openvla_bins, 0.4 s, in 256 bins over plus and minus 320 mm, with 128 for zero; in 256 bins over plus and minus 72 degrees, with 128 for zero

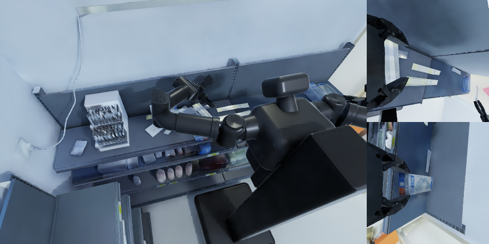R 1020 -153 1236, -20 -31 93, 96 -26 12, 75. L 188 -140 1273, 56 18 81, 50 70 -51, 103. Camera 1027, 0 -60 -80

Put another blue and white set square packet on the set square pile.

128 128 128 128 128 128 153 126 130 129 128 127 127 255
